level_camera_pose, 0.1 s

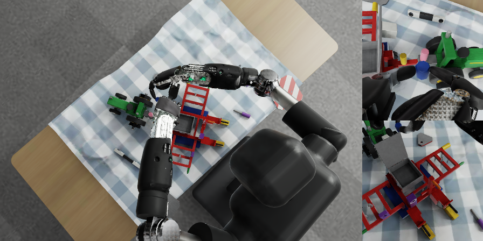R -86 959 180, -37 66 -65, -91 -10 41, 18, tips 17 29 144, 0 73 138, -2 40 81, -17 39 79, -33 39 78. L -34 846 93, 2 98 -18, 49 14 86, 20, tips 5 30 145, 20 75 136, 14 40 79, 28 40 75, 44 41 72. Camera 1104, 0 99 10, 100 0 0
R479740295463566435409490541018t500500500i500500500m500500500r500500500l500500500 L491711273502598482549514586020t500500500i500500500m500500500r500500500l500500500

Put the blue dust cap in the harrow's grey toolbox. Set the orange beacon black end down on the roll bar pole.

R479740295463567435409490541000t500499500i500501500 L488710274502600491560505580000
